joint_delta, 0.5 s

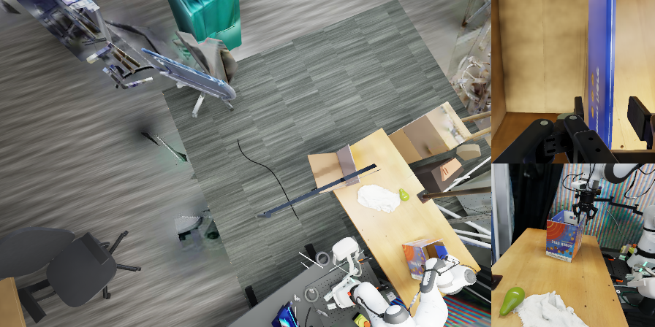R joints 12 -20 -9 -144 -3 125 -74, 424 22 214, 0 -1 -100, -98 18 0, 44. Camera -487 756 2015, 8 18 -98, 91 -41 0

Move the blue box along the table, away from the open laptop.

R510496490491502514489456
